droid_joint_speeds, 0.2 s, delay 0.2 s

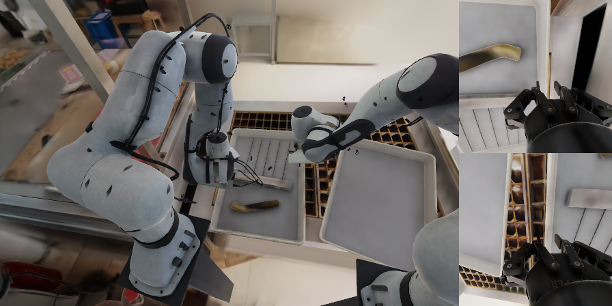R joints -5 79 30 -89 -76 140 64, 525 -64 93, 3 -15 -99, -11 98 -15, 42. L joints -8 65 -4 -136 -31 202 11, 337 304 96, -1 14 -99, -10 98 14, 43. Camera -118 -8 1012, 55 28 -79, 29 -95 -13

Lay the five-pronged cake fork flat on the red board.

[-0.28, -0.28, 0.01, -0.35, -0.01, 0.07, -0.09, 0.53, -0.29, -0.07, -0.02, 0.03, -0.34, -0.04, -0.27, 0.52]
